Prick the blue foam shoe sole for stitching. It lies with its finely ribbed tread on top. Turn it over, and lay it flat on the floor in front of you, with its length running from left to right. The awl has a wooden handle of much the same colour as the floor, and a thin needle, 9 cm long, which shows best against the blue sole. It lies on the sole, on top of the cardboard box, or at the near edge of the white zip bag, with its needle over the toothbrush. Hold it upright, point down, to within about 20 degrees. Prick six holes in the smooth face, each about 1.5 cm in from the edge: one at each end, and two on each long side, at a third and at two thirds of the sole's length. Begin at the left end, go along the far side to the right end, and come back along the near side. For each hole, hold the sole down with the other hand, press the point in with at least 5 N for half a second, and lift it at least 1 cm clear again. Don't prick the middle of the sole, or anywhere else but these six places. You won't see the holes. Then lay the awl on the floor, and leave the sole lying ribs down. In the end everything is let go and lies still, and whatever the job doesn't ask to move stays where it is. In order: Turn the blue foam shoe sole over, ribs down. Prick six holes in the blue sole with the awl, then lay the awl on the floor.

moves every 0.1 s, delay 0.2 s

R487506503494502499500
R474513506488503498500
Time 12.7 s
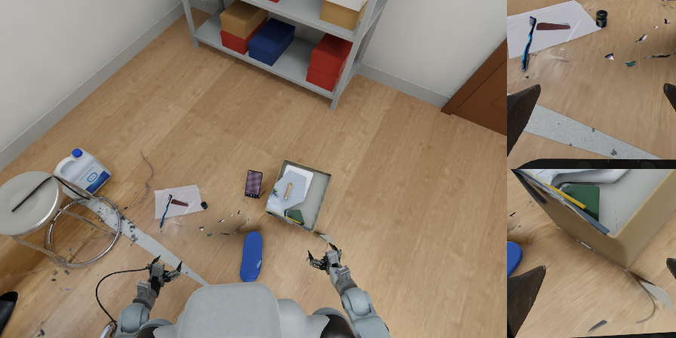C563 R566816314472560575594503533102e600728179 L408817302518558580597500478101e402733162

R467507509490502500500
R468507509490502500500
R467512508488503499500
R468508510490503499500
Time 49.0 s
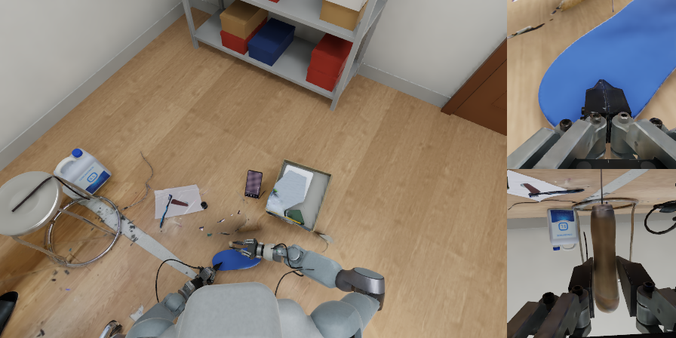C563 R470829319404516522477498403021e596754262 L458865301563543565572500430000e387756211

R518499504e504502487 L499504496
R508503503 L499504496
R500506502 L499504496
R496507500 L499504496
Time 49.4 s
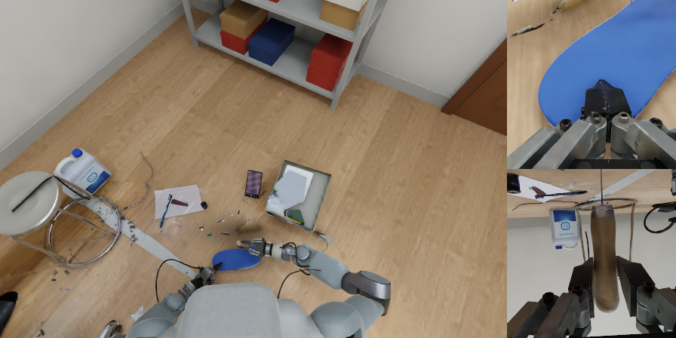C563 R479831320404516523477498403021e598754259 L458865301563543565572500430000e387756211

R495503500 L499504496
R498502499e493508490 L499504496
R498501497e494509488 L499504496
R500502498 L499504496
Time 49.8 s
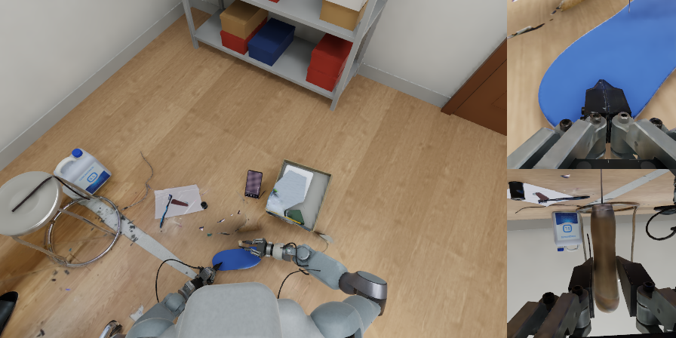C563 R478835320404516522477498403021e596756258 L458865301563543565572500430000e387756211

R501503498 L499504496
R501504497 L499504496
R501504498 L499504496
R501504498e497504494 L499504496
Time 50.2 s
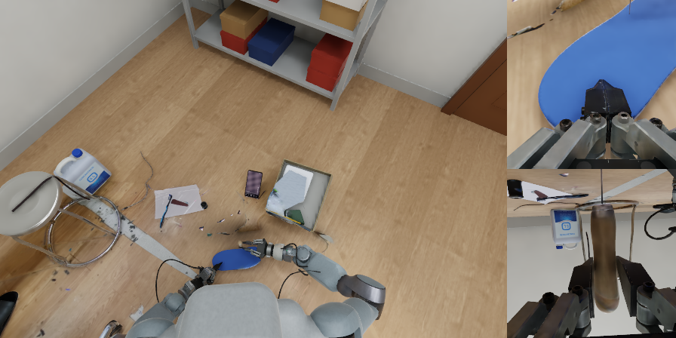C563 R479835320404514522477498403021e594757256 L458865301563543565572500430000e387756211

R501504498e498503494 L499504496
R501504498 L499504496
R501504498 L499504496
R501504498 L499504496
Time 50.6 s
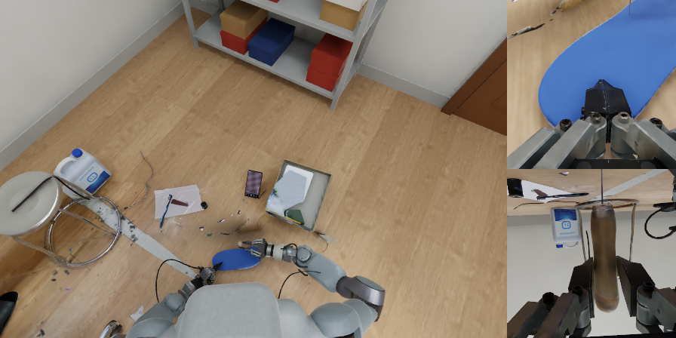C563 R479835320404513523477498403021e594758255 L458865301563543565572500430000e387756211

R501504498 L499504496
R501504497 L499504496
R501504497 L499504496
R501504497 L499504496
R501504497 L499504496
R501504497 L499504496
R501504497 L499504496
R501504497 L499504496
R501504497 L499504496
R499499499 L499504496
R498493500 L499504496
R498483499 L499504496
R498472499 L499504496
R510475496502499503490 L499504496
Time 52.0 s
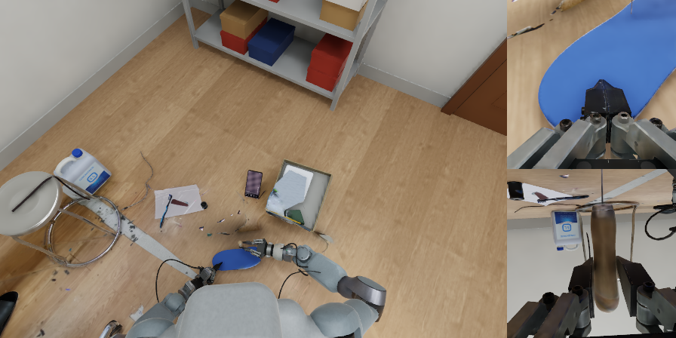C563 R479834320404516523477497403021e596757254 L458865301563543565572500430000e387756211

R523484494502499504490e513494485 L499504496
R527494493e510496483 L499504496
R527497496 L499504496
R525498496502501503490 L499504496
